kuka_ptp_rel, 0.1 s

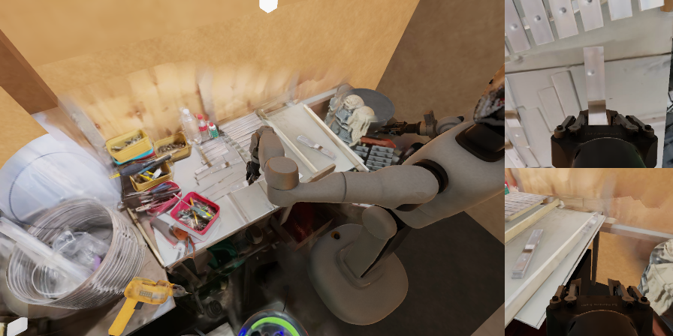R joints -59 -12 -31 127 73 15 15, 385 -319 150, 77 28 -57, 34 -94 1, 45. L joints -25 -28 89 -85 5 22 69, 483 472 82, 4 27 -96, -99 13 0, 30. Camera -75 755 1079, 51 -28 -81, -49 -87 -1

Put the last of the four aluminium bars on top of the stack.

R: GRIP(45.6)
L: PTP_REL {A1 -0.11, A2 -0.01, A3 -0.04, A4 -0.05, A5 0.01, A6 0.04, A7 0.07}
L: GRIP(0.3)
